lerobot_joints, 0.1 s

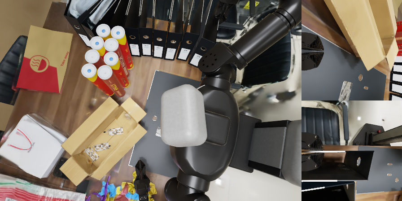R joints -50 -136 93 -80 -34 -74 76, 2 -588 335, -4 37 -93, 100 9 0, 3. L joints 56 23 26 -123 0 -5 -63, 188 243 82, 36 -71 -60, -90 -42 -4, 0. Camera 176 58 1112, 5 -18 -98, -96 -29 0
{"right_j1.pos": -49.5, "right_j2.pos": -136.4, "right_j3.pos": 93.3, "right_j4.pos": -79.8, "right_j5.pos": -34.5, "right_j6.pos": -74.2, "right_j7.pos": 76.4, "right_grip.pos": 3, "left_j1.pos": 55.5, "left_j2.pos": 23.3, "left_j3.pos": 26.5, "left_j4.pos": -123.5, "left_j5.pos": 0.4, "left_j6.pos": -5.3, "left_j7.pos": -62.6, "left_grip.pos": 0}

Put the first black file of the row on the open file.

{"right_j1.pos": -51.1, "right_j2.pos": -148.1, "right_j3.pos": 94.0, "right_j4.pos": -97.4, "right_j5.pos": -29.3, "right_j6.pos": -63.7, "right_j7.pos": 70.1, "right_grip.pos": 0, "left_j1.pos": 55.5, "left_j2.pos": 23.3, "left_j3.pos": 26.5, "left_j4.pos": -123.5, "left_j5.pos": 0.4, "left_j6.pos": -5.3, "left_j7.pos": -62.6, "left_grip.pos": 0}
